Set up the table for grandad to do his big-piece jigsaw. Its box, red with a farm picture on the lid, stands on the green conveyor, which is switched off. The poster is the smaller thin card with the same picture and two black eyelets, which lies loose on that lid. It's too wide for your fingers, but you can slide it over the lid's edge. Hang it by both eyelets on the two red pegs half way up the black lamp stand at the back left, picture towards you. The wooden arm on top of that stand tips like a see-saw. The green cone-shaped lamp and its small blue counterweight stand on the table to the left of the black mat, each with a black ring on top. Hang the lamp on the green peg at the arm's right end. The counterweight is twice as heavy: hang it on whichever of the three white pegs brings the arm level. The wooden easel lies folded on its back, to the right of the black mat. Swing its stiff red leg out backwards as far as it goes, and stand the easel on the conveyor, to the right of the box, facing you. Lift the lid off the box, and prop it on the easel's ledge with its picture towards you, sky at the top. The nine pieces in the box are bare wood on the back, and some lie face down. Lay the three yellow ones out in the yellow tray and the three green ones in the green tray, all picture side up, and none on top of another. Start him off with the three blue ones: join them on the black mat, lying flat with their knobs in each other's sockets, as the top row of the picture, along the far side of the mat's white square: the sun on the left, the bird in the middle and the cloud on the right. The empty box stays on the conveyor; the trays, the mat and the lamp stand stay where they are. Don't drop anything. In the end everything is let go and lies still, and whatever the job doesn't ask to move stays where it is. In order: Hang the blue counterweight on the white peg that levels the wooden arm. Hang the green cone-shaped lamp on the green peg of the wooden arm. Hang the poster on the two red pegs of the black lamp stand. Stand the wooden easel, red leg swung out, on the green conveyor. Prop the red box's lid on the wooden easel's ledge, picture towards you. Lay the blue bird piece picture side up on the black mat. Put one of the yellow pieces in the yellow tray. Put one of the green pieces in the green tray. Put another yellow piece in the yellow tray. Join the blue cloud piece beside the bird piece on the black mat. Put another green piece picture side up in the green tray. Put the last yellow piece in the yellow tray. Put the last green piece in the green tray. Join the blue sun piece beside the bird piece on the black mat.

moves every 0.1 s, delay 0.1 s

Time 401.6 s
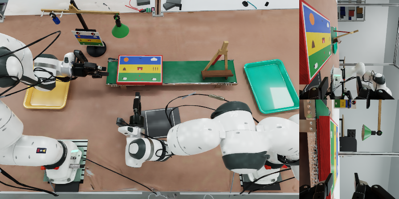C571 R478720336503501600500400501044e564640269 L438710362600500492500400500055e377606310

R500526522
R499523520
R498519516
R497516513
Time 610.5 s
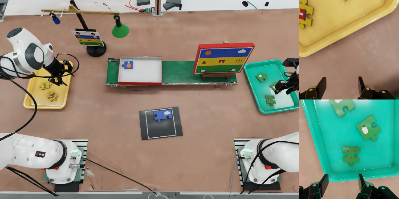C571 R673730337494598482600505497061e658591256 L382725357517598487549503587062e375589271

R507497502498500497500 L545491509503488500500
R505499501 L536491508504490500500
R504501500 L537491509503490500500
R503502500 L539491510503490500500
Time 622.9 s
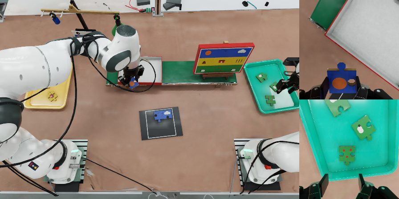C571 R675730337497598480600502497061e657591258 L472716345491599489585513550051e399594282

L513505498499528509490
L513505498499528509490
L512504498498528509490
L513504498497527509490
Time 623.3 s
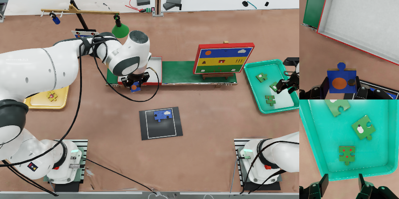C571 R675730337497598480600502497061e657591258 L474716340483598490595519524051e402595283

L513504498496527509490
L514505499495527508490
L514505499494527508490
L514505499494527508490
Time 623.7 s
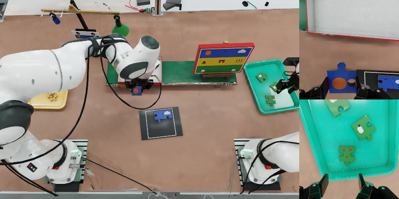C571 R675730337497598480600502497061e657591258 L477715335476596488597524496051e405597284

L514505499493526508490
L514505499492526508490
L514505499491525508490
L515505500491525508490
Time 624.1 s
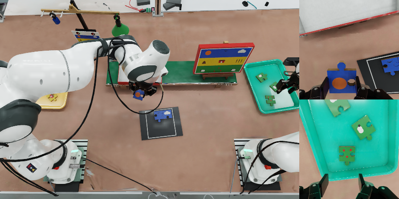C571 R675730337497598480600502497061e657591258 L480715329468594485591526468051e409600286

L515506500491525508490
L515506500491525508490
L515506500491525509490
L515506500491525509490
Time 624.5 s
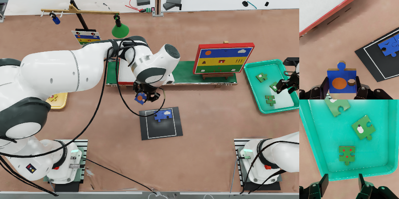C571 R675730337497598480600502497061e657591258 L482715324460590483579524443051e414603289

L516507500491525508490
L516507500490525508490
L516507500490524508490
L516507500491524508490
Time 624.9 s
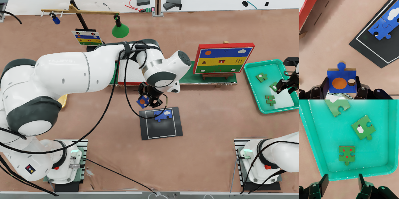C571 R675730337497598480600502497061e657591258 L485715319451585482561518422051e419608291

L516507501491524508490
L516507500491525507490
L516508500491525507490
L516508500491525507490
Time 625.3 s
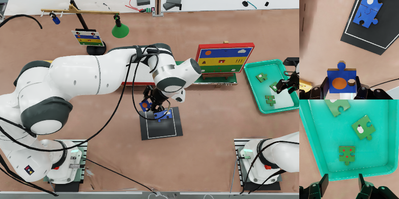C571 R675730337497598480600502497061e657591258 L489715314444581484539508408051e425613293

L515522501492524507490
L515536501493523507490
L512535505496516506490
L509542509499509506490
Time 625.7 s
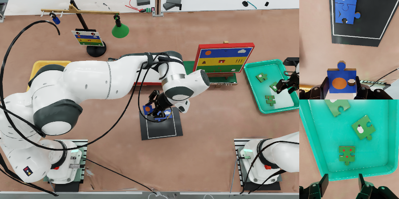C571 R675730337497598480600502497061e657591258 L492720310438577488516498401051e431619293

L507546513501505504490
L506549516503503503490
L506544517504503502490
L506543517505502502490
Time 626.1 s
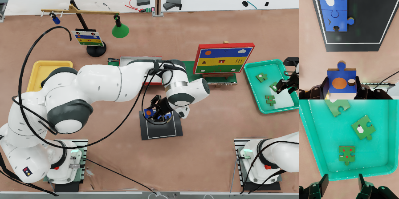C571 R675730337497598480600502497061e657591258 L492731309435575488513495401051e435625295

L507539517505502501490
L507535517506502501490
L507532517506502501490
L507529517506502501490
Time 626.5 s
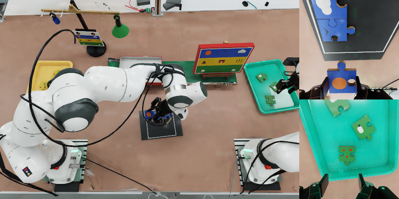C571 R675730337497598480600502497061e657591258 L492738309435575487513494401051e437629297

L507526517506502501490
L507524517506502501490
L506523517507502501490
L506523516507502501490
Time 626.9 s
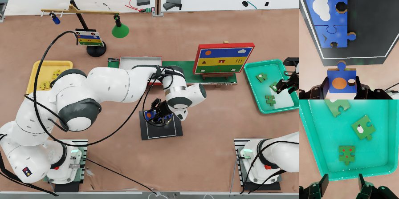C571 R675730337497598480600502497061e657591258 L492742309435575487513494401051e438631297

L506523516507502501490
L506521516506502501490
L506519516506501501490
L505516517507501501490
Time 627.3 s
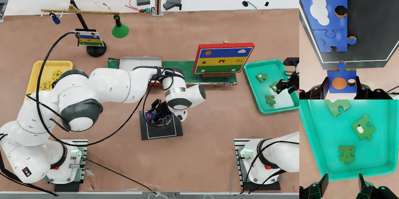C571 R675730337497598480600502497061e657591258 L492745309435575487513494401051e438632297

L505515517507501501490
L505514516507501501490
L505513516507502501490
L505512512506501501490
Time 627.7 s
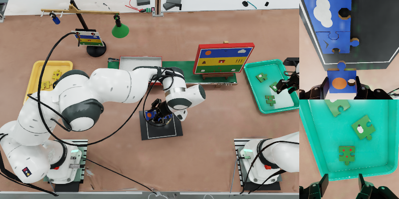C571 R675730337497598480600502497061e657591258 L492746311435575490512496401051e439633297

L504509507504500501490
L503505503
L501501502
L499498501
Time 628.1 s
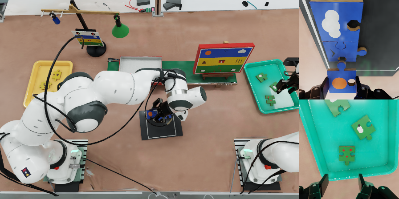C571 R675730337497598480600502497061e657591258 L494749313434575492511500401051e441636297

L498496501
L497496500
L497496499
L496496499
L496496499
L497496499
L497497499
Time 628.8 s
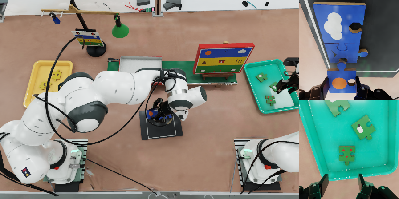C571 R675730337497598480600502497061e657591258 L494749313434575492512500401051e441637297

L498497499
L498497499
L498498499
L498499499
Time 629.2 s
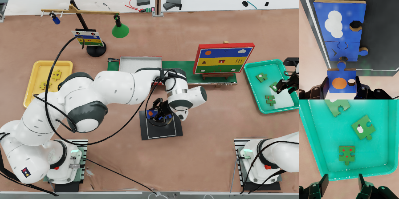C571 R675730337497598480600502497061e657591258 L494748313434575493512500401051e441636297

L498500499
L498501499
hold
hold
